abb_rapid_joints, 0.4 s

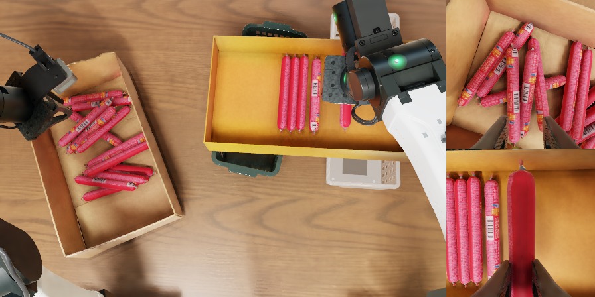R joints 19 106 96 -62 4 20, 403 -139 195, 33 1 -94, -6 -100 -3, 16. L joints 25 112 95 -68 23 72, 377 360 150, 23 -32 -92, -73 -68 6, 26. Camera 144 -3 875, 21 9 -97, 2 -100 -9
T_ROB_R: MoveAbsJ [18.9,106.3,96.1,-61.7,4.1,20.0], vmax, fine, tool0;
T_ROB_R: g_MoveTo 15.5;
T_ROB_L: MoveAbsJ [25.1,111.8,94.6,-68.4,23.5,71.8], vmax, fine, tool0;
T_ROB_L: g_MoveTo 25.6;

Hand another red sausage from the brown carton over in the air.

T_ROB_R: MoveAbsJ [20.4,112.7,96.1,-58.8,4.3,21.7], vmax, fine, tool0;
T_ROB_R: g_MoveTo 10.5;
T_ROB_L: MoveAbsJ [25.0,121.0,94.0,-66.1,34.6,77.8], vmax, fine, tool0;
T_ROB_L: g_MoveTo 24.8;
